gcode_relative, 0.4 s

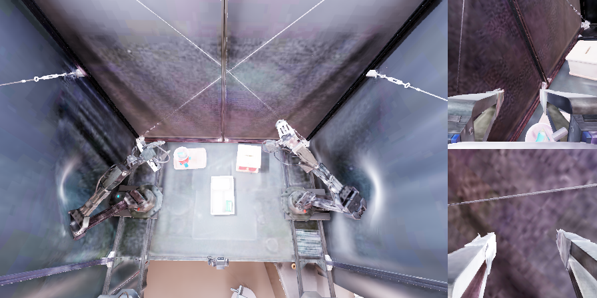R 320 -298 417, 82 8 -56, 43 55 71, 46. L 205 282 378, 67 -67 -34, -74 -55 -39, 42. Camera -202 0 1256, 42 -1 -91, 1 -100 1

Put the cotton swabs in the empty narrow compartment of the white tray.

T1 G91 G1 X11.3 Y-8.8 Z17.7 A2.1 B-2.0 C-2.6 S46.4
T2 G91 G1 X36.7 Y-8.1 Z-93.1 A29.0 B20.9 C2.0 S41.1
